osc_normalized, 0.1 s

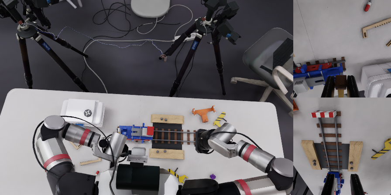R 262 -278 195, 7 24 -97, -100 2 -7, 23. L 206 142 191, 10 13 -99, 9 99 14, 18. Camera 46 -34 1358, 37 2 -93, 5 -100 -1

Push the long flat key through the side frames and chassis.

[0.000, 0.000, 0.000, 0.000, 0.000, 0.000, 0.44, -0.039, -0.108, -0.123, -0.038, -0.052, 0.014, 1.00]
